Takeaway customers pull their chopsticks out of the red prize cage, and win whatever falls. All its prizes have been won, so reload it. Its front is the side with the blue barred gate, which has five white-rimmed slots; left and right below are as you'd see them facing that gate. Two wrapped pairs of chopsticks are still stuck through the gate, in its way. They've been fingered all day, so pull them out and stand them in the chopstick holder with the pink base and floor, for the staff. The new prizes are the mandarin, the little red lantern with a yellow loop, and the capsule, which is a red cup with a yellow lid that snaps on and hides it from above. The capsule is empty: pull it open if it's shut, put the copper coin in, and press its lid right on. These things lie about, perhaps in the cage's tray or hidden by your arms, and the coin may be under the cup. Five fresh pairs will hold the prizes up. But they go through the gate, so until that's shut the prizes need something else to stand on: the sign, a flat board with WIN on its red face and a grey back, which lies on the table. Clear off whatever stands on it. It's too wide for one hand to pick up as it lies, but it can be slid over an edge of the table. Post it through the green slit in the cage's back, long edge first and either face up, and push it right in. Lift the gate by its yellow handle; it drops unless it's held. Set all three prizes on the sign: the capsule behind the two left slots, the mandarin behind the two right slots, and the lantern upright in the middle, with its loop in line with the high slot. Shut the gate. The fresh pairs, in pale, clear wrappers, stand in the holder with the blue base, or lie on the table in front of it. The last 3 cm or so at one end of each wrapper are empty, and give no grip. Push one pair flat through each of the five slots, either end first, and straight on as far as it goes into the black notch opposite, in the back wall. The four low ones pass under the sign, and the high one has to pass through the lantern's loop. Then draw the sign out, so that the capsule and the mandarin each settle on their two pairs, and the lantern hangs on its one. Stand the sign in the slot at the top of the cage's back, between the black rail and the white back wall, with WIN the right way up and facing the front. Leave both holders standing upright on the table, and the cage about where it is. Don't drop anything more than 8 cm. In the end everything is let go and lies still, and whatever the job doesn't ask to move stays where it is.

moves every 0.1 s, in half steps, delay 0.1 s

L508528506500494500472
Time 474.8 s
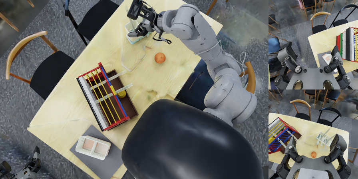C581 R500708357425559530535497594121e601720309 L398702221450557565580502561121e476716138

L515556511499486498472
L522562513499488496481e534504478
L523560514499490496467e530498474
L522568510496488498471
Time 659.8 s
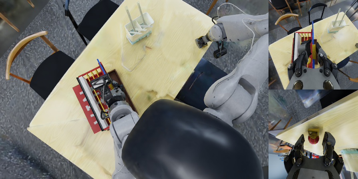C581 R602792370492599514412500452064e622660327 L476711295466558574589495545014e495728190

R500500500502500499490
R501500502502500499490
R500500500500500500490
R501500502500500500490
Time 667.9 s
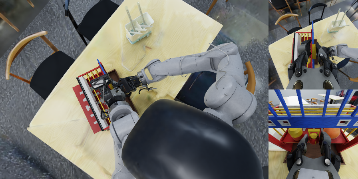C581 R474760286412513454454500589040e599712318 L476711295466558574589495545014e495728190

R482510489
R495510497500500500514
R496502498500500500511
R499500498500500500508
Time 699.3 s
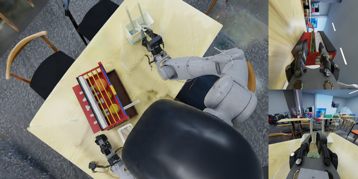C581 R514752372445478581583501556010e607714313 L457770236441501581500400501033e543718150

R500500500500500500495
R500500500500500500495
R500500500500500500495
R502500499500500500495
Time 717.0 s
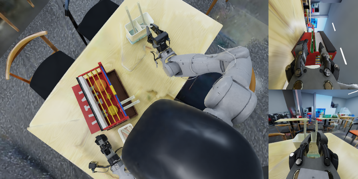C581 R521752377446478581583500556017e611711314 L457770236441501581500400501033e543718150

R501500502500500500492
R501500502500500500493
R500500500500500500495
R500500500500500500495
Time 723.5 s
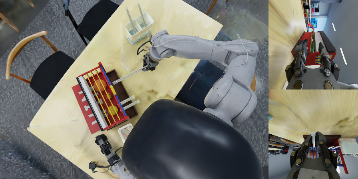C581 R518775326473595486546500411009e611704319 L457770236441501581500400501033e543718150

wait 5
R484494488
R472490480500500503500
R474490483
R482496489
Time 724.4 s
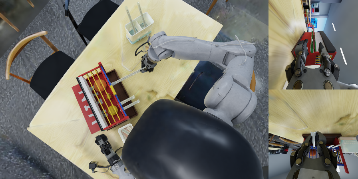C581 R514774323472595485546500411009e610706319 L457770236441501581500400501033e543718150

R485500492
R482500492
R485500495
R489500496e492494509
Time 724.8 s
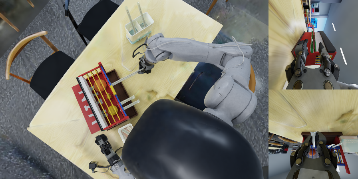C581 R511774321472595485546500411009e607708319 L457770236441501581500400501033e543718150

R492500497e494490511
R494500500
R494500500
R494500500
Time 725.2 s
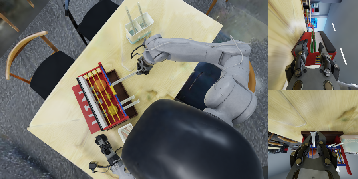C581 R510774320472595485546500411009e606707320 L457770236441501581500400501033e543718150

R495500497
R493500498
R495500497e497494508
R495500497e495492510
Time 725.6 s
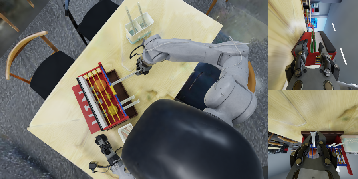C581 R509774320472595485546500411009e605708320 L457770236441501581500400501033e543718150

R494500500
hold
hold
hold
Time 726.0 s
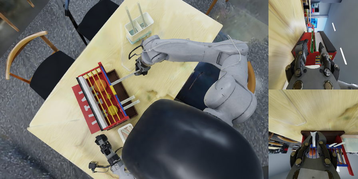C581 R507774319472595485546500411009e603708320 L457770236441501581500400501033e543718150

hold
R485502492500500500509
R470502484
R449500472
R437498467
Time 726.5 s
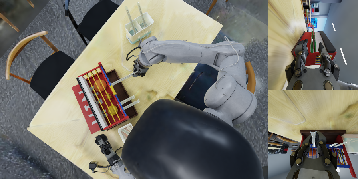C581 R503775317473595486546500411009e599711320 L457770236441501581500400501033e543718150

R429496461e436520503
R428496462e435512504
R437496470
R445498473
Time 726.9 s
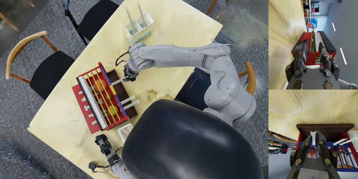C581 R490774310472595485546500411009e588715319 L457770236441501581500400501033e543718150

R460498479
R470498484e472492511
R475498490e476486515
R478498493
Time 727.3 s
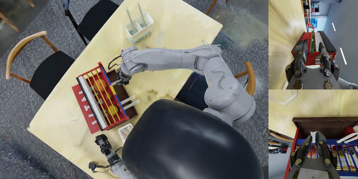C581 R483774306472595485546500411009e581716319 L457770236441501581500400501033e543718150

R486500496
R493500495
R496496495498500501514
R497496497498500501512
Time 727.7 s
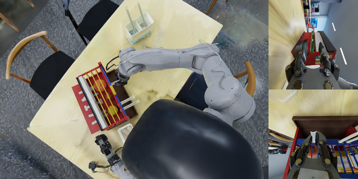C581 R482774306473595485546500411013e579715320 L457770236441501581500400501033e543718150

R499498498500500503507e502486514
Re502486514
R519472513
R533444519
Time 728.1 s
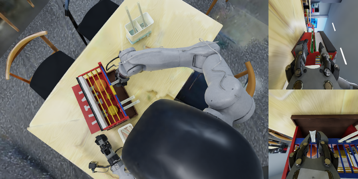C581 R483773305472595484546499411021e581712322 L457770236441501581500400501033e543718150

R549434547510496502500
R561438567517490504500
R556460576525484505500e564432537
R544480575531480508500e556436531
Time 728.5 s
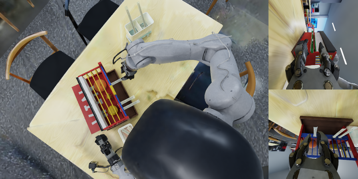C581 R492761316470595491552509415021e590705327 L457770236441501581500400501033e543718150

R529494552522486504500
R529494549521488503500
R530492556527480506500
R527494546521486503500
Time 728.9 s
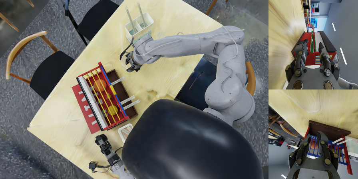C581 R497759327465594504561526425021e598696330 L457770236441501581500400501033e543718150

R529494546521486500500
R530490556527478503500
R538490565533476501500
R539492564533476498500
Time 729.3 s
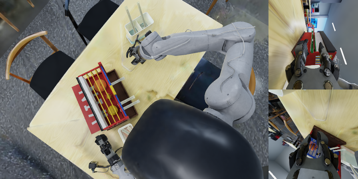C581 R502757338462591517570540440021e605689331 L457770236441501581500400501033e543718150

R536492556531476497500
R537492555530476495500
R535492552530474492500
R535492552530474492500
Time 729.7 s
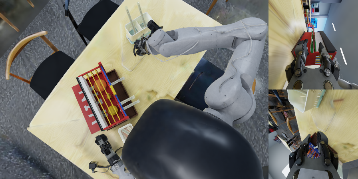C581 R508755349459586529579549465021e611682331 L457770236441501581500400501033e543718150

R532492549530476492500
R532492549531476489500
R528490550529474488500
R525488553529474488500
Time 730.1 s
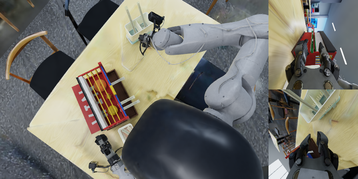C581 R512753359457581539586550491021e614676330 L457770236441501581500400501033e543718150

R520486557528476486500
R517484557527476485500
R513482558527476482500
R511480559525476481500
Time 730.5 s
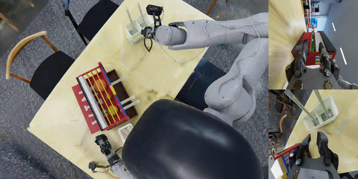C581 R515751368457577546590541514021e616673330 L457770236441501581500400501033e543718150

R503478558524476482500
R500476558525478481500
R497476558524478479500
R495476555521476479500
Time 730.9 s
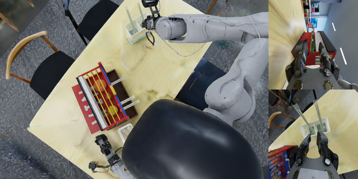C581 R516746380459575553590523537021e615674331 L457770236441501581500400501033e543718150

R495476555523478480500
R495478549520482483500
R495486534514486488500
R493500525508492493500
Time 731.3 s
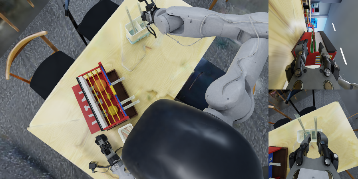C581 R515742391461572558585503553021e612676332 L457770236441501581500400501033e543718150

R493514519505496496500
R493518514
R494516511502498499500
R495512510
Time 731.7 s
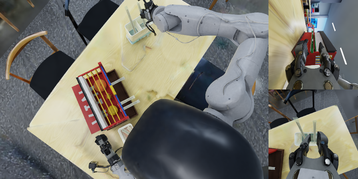C581 R514745394461571559584501555021e610678332 L457770236441501581500400501033e543718150

R497510508
R497508508502498499500
R497508508
R498510507502498499500
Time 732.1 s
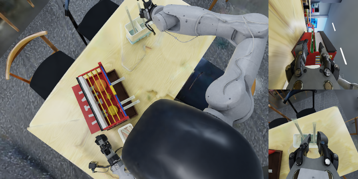C581 R513746395461571559583500556021e609679333 L457770236441501581500400501033e543718150

R498508504
R500504503
hold
hold
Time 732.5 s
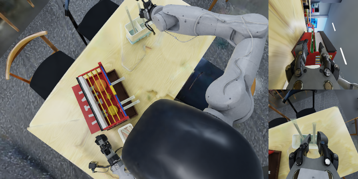C581 R513747396461571559583499556021e608680333 L457770236441501581500400501033e543718150

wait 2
R494512511
R489522518
R486524517
R488518513
R491514511
